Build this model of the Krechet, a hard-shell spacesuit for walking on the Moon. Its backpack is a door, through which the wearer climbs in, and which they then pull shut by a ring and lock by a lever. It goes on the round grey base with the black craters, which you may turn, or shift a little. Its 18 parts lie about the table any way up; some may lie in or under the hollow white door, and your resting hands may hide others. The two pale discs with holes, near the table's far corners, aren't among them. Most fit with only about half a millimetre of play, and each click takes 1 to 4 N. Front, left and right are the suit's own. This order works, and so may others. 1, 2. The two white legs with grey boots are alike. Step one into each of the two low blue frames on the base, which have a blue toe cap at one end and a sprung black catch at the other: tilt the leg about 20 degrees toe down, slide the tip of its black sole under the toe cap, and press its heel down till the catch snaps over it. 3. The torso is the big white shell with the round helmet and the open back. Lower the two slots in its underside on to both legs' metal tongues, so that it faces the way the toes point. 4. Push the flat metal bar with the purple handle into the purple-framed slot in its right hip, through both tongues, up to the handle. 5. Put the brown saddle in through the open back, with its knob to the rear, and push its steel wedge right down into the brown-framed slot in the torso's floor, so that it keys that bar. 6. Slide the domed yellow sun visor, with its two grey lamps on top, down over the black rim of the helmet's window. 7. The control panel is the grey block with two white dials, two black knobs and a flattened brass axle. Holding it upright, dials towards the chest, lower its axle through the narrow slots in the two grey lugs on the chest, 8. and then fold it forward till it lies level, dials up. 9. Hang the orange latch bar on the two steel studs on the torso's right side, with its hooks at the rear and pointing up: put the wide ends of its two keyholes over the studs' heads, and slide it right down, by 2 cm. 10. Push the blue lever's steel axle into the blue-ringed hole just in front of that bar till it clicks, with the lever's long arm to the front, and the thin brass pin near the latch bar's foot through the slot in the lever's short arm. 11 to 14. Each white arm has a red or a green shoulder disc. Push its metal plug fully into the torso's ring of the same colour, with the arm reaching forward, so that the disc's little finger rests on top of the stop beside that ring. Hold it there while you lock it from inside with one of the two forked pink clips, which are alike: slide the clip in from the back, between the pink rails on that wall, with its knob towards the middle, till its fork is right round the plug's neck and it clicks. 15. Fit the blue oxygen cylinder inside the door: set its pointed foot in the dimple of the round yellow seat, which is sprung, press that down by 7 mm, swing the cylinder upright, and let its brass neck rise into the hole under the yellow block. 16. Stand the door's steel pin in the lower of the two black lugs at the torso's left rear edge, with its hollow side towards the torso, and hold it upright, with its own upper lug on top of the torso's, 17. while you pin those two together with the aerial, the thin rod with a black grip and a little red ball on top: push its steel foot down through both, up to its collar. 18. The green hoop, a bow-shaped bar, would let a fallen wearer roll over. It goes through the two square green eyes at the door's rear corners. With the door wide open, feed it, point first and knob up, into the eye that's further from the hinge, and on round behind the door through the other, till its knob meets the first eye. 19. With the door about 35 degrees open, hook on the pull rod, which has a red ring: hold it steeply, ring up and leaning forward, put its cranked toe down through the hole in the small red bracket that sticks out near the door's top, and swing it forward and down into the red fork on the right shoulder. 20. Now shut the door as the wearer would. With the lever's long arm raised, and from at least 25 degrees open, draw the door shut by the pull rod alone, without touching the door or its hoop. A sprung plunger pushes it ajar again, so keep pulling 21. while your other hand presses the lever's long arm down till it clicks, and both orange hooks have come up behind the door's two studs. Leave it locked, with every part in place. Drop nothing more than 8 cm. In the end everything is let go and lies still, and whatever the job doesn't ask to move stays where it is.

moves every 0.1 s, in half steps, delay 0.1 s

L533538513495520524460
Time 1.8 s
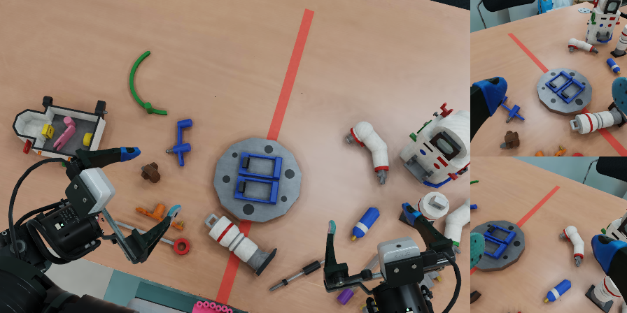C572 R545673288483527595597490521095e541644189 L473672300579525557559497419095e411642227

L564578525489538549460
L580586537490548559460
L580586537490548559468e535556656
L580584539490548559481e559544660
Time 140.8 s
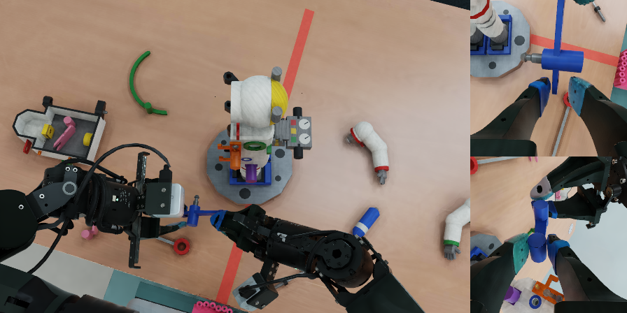C572 R494685287418547534456412515015e564645224 L480694290570572498496501400017e402635262

R618490476487508498490 L447438505527504486520e454376514
R627474484483510499490 L457434504553510468519
R620440504481512506490 L471442488561516459511
R610414520477514513490 L480448487564514456500
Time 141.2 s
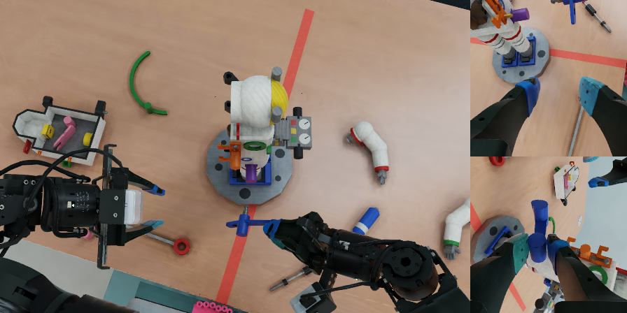C572 R514681283419549533459413527015e570636219 L473681292582556513495528404035e397619264

R552420541481512520490 L493454492566512454500
R503440551486508523490 L500462494568512455500
R461478537493500519490 L530468502569510451500
R453506524500496506490 L552476506568510449500
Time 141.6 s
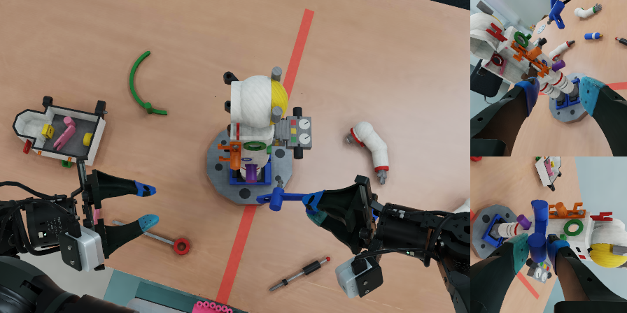C572 R521667291415540534475412541015e572632221 L475669290598510519506574433035e399624261

R469514509 L592496515556504456500
R485504500 L621520521545502468500
L607524517523500481500e591612492
L578524517510498491500e570568496
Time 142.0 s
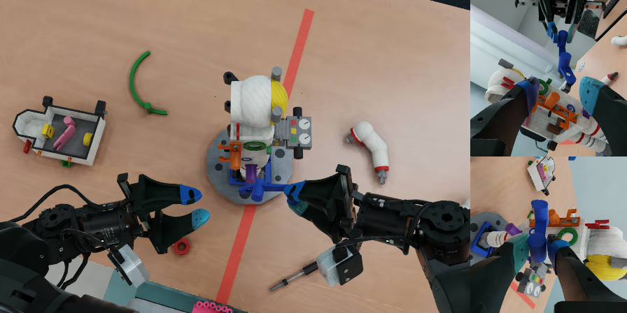C572 R517669293414539534475412541015e571636224 L495671291597480514524588458035e409647255

L534516511
L511506509
L499504504
L499504502
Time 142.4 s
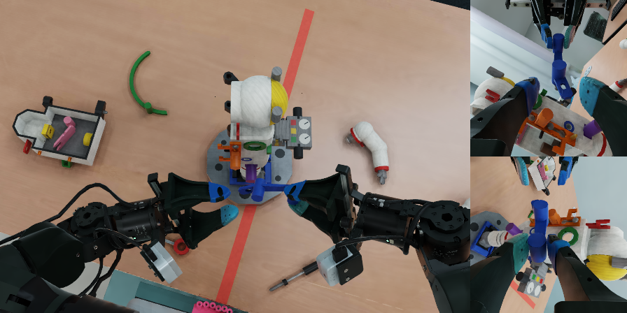C572 R517669293415540533475412541015e571636224 L499672292597479514525588460035e416654255

L499504502
L499504502
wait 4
L520496505
L540492507
L547486505
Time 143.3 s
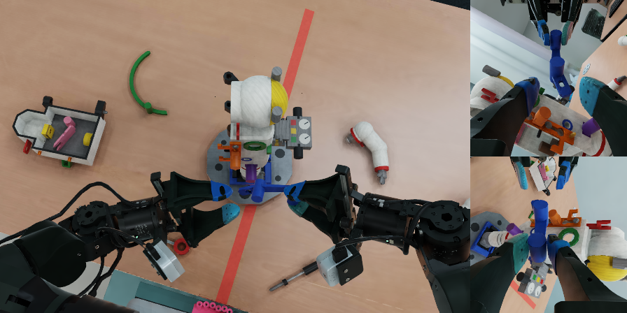C572 R517669293415540533475412541015e571636224 L501673293597480515524589460035e417654255

L543484504
L530488502
L521490500
L510494499499502498465
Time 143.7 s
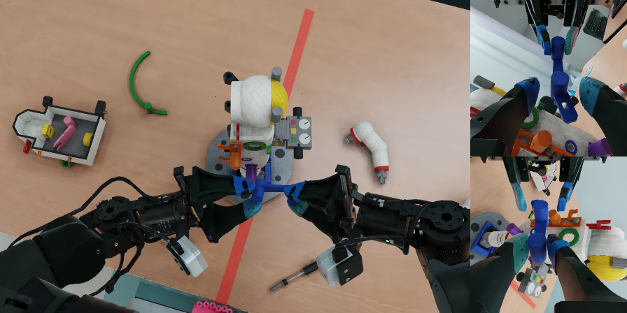C572 R517669293415540533475412541015e571636224 L508671294597480515524588460035e420657257

L506494498499502498465
L501496498500502500479
L501498498500502500486
L501498498499502498486
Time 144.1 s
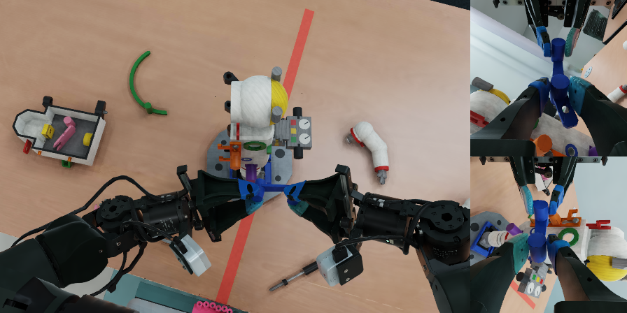C572 R517669293415540533475412541015e571636224 L509671294597480515524588460016e421657257

L501498498499502498486
L501496498
L501496498
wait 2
R500500500500500500514
R500500500500500500514
R524488491500500500511
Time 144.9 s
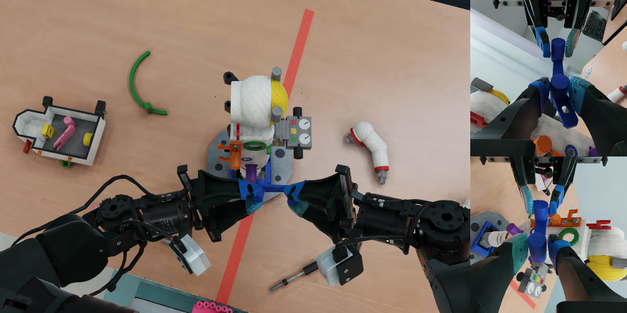C572 R517669293415540533475412541021e571635224 L509671294597480514524588460016e421657257

R549478482
R556486479487506506500 L489542518532486524490
R548504478474512512500 L478582531562474547490
R536528473454518522500 L474580533554476542490
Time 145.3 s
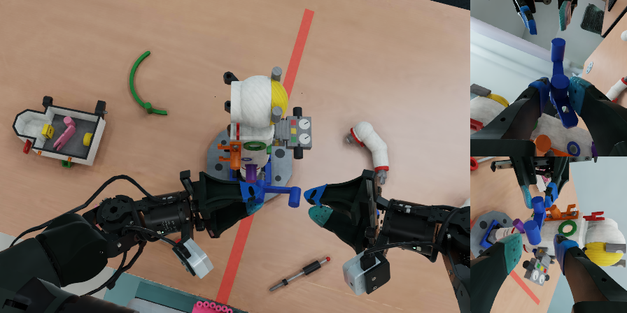C572 R524666289413539531478414546027e573631221 L509675295598487516517596475016e421657257

R531544470439524528500 L478560523536484529490
R528552469434526532500 L487532512519490515490
R526552467434524532500 L492512507504496505490e504504486
R520542475449518523500 L497502503e506506486
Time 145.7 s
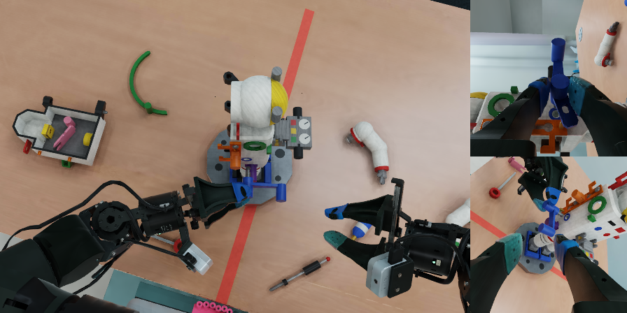C572 R530673283411534530502438578027e573631220 L506685299597501523500600499016e421657257

R515530481463514517500 L497502503
R506514492482508509500 L498504501
R501508498495504504500
hold
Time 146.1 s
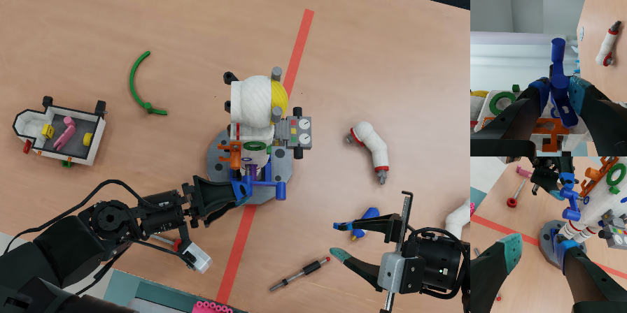C572 R533678280410532530514457589027e572633220 L505685299597500524500600499016e421658256

hold
hold
hold
hold
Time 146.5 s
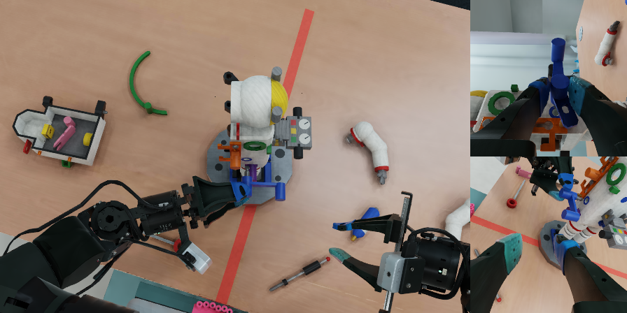C572 R533678280410531530515457589027e572633220 L505685299597501524500600498016e421658255

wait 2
L499500504
L498500509502498499490
L499500511
L500496513
L501496510
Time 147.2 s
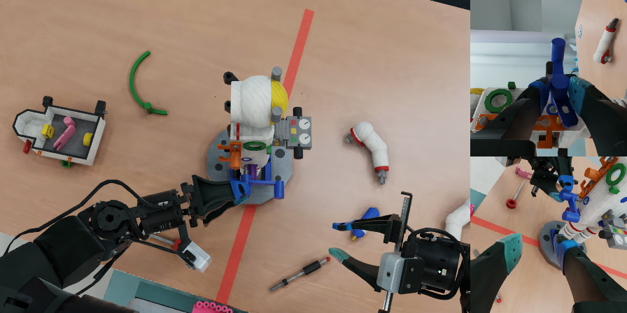C572 R532678280410531530515457589027e572633220 L505686300597501525499600499016e422658256

L502496506
L501496504
L501496502
L501496502
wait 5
L502498499501500498490
L502494499
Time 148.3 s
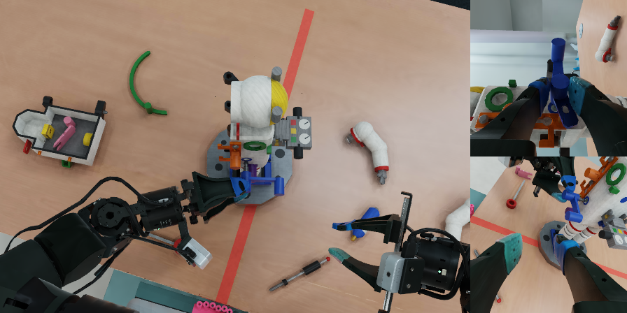C572 R532678280410531530515457589027e572633220 L505685301597500525500600499016e422658256

L502496499
hold
hold
hold
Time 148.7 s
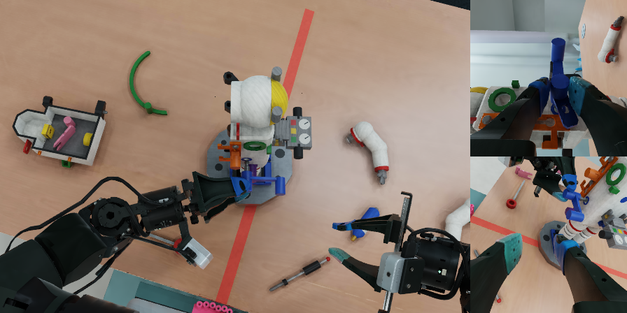C572 R532678280410531530515457589027e572633220 L505685301597499525501600500016e422658256

L501502502
L499504502
L499504504
L499506504
L500502506
L502502506
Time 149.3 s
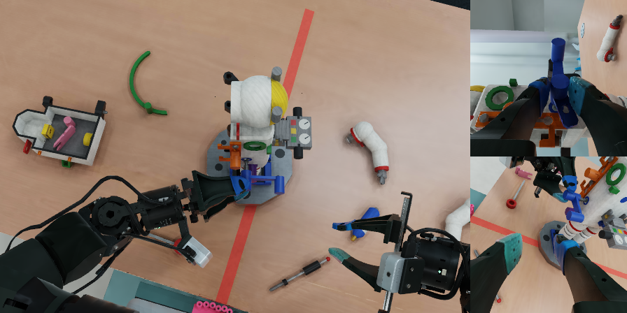C572 R532678280410531530515457589027e572633220 L505685302597500525501600500016e423658256

L502500506e510506491
L500500506e510506491
L500502506
L499502504
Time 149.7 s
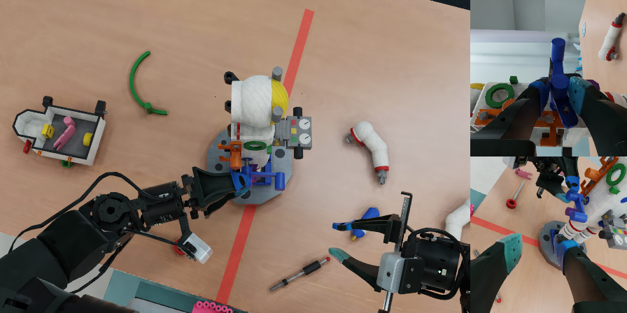C572 R532678280410531530515457589027e572633220 L505685303597499525501600500016e424659256

L501502504
L500502506
L501502504
hold
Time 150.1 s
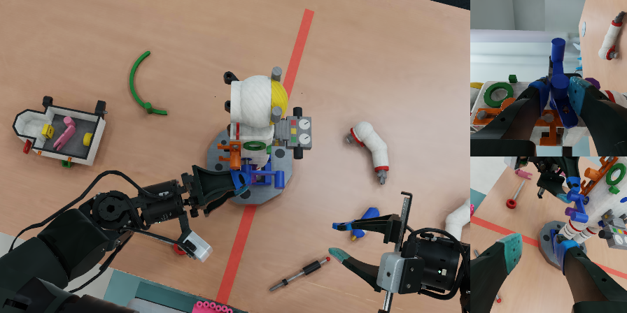C572 R532678280410531530515457589027e572633220 L505685303597499525501600500016e424659256

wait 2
L501502502
L499502504499500502490
L500502506
L500502506
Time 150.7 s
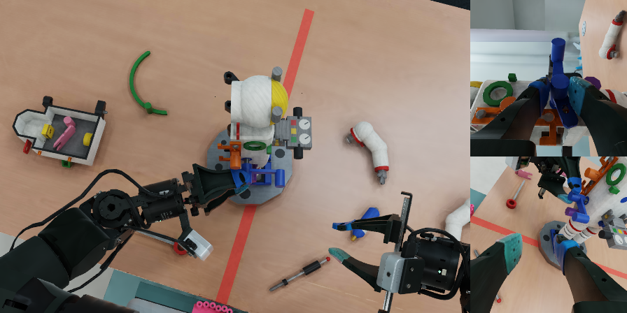C572 R532678280410531530515457589027e572633220 L505685304597499525501600500016e424659257

L500502506
L498502509
L498500513
L496500516500496500490e511506495
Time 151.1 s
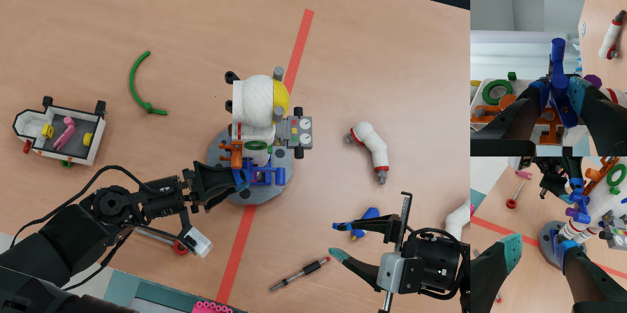C572 R532678280410531530515457589027e572633220 L505685305597500524501600500016e425659257

L497500518500494500490e512506490
L495498518499492498490
L495500512498494501490
L495500512498494501490
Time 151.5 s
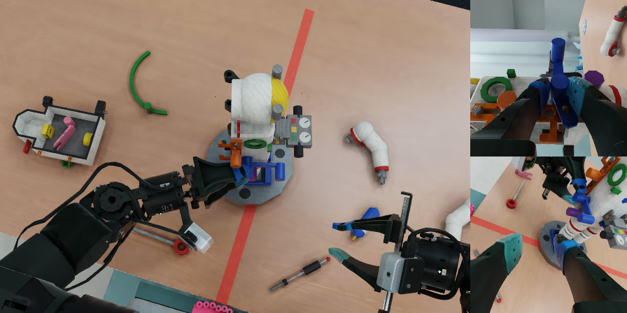C572 R532678280410531530515457589027e572633220 L505685307597499525501600500016e426660256

L495500512500494500490
L495500512
L495500512
L495500512
L495500510
L495500510
L498500507500498500514
L499500502500500500514
